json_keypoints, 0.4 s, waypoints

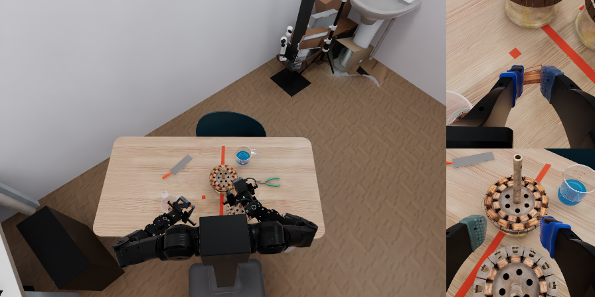R 271 -56 224, 76 33 -57, 41 -91 3, 55. L 221 151 132, 59 -55 -59, -68 -73 1, 18. Camera -161 -8 1370, 48 -1 -88, -6 -100 -2
{"right": {"points": [180.2, -95.0, 291.6, 255.5, -21.5, 222.7, 286.5, -89.6, 224.6]}, "left": {"points": [150.7, 217.3, 202.9, 208.3, 136.8, 132.4, 234.3, 164.9, 132.0]}}

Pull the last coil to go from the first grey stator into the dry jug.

{"right": {"points": [221.2, -34.5, 278.9, 313.6, 17.9, 211.5, 325.4, -56.7, 212.0]}, "left": {"points": [166.9, 277.8, 202.8, 232.6, 208.4, 129.5, 245.6, 223.7, 129.5]}}
